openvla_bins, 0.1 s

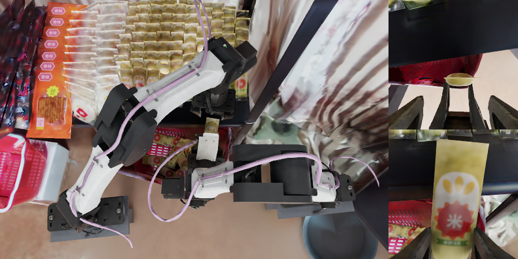R 43 41 874, 13 -64 76, 99 9 -10, 35. L 48 -42 811, -3 44 90, 99 16 -5, 58. Camera 840, 0 -27 -96

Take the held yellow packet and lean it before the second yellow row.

128 128 128 128 128 128 93 128 128 128 128 128 127 164
